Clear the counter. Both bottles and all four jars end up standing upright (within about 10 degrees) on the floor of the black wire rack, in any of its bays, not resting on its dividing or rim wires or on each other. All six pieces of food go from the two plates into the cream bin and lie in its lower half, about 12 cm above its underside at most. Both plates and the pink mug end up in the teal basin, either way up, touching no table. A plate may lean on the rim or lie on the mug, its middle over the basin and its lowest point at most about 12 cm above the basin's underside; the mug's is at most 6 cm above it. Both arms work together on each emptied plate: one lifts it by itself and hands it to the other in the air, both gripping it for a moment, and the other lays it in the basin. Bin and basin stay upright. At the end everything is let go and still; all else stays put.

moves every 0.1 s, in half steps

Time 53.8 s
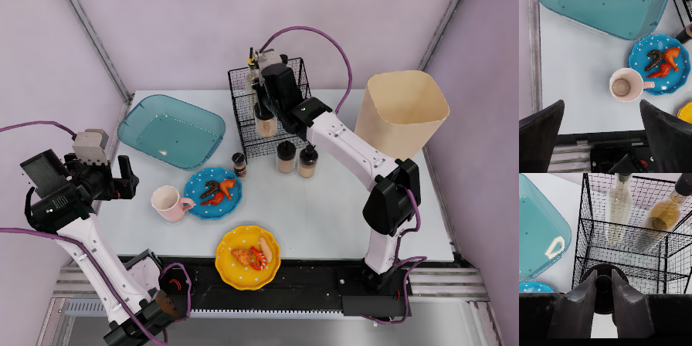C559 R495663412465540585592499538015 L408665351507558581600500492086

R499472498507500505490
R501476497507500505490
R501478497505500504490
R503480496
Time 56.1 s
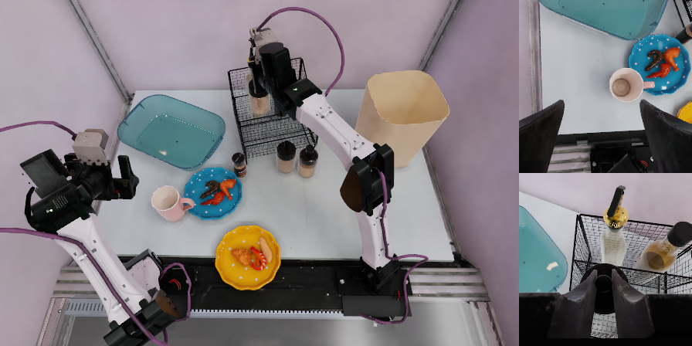C559 R490660432464533587593501538015 L408665351507558581600500492086

R490538544493498495490
R497538524492498493490
R504540507492498493490
R504532507492500493490
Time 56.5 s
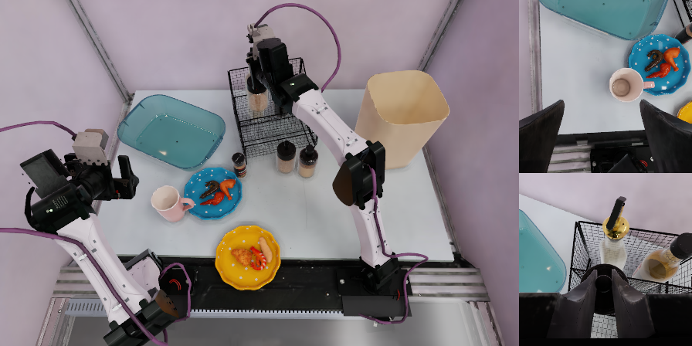C559 R489661436463534587592501539015 L408665351507558581600500492086

R503532505494500494490
R503532505494500494490
R503558505494500494490
R502582504493500495490
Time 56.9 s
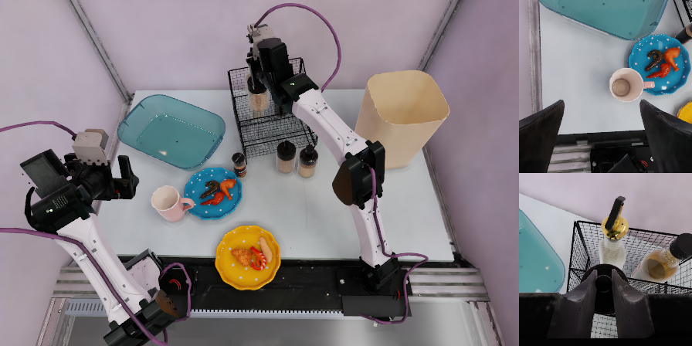C559 R489664436464535586592500539015 L408665351507558581600500492086

R501600502494500497490
R502582499
R500554496506500503490
R498534492510500506490
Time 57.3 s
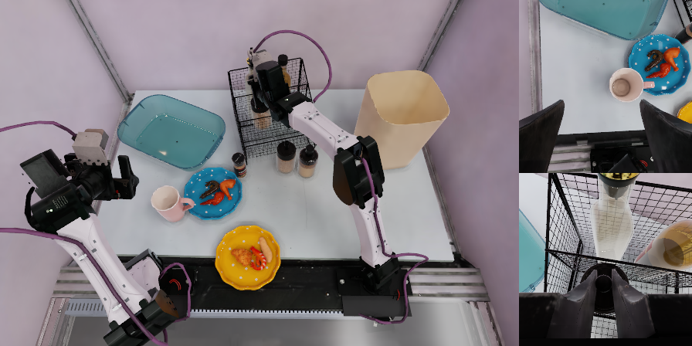C559 R490685437466543584592498538015 L408665351507558581600500492086

R498498492511498508490
R498488492512500509490
R496480493512500509490
R498486492512500509490
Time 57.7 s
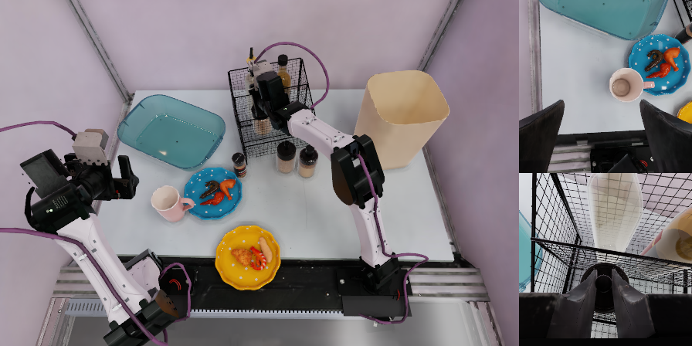C559 R490693437466543584592498538015 L408665351507558581600500492086

R498480492512500509490
R496474493512500509490
R498478492508500507490
R498484492508500507490
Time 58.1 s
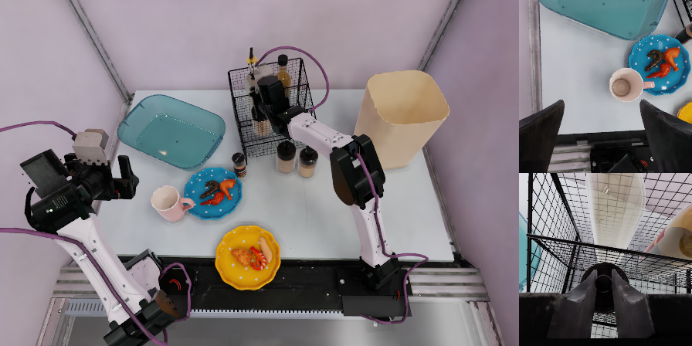C559 R490694437465540585592499538015 L408665351507558581600500492086

R498490492507500505490
R498494492506500506490
R498502492505500504490
R499504489
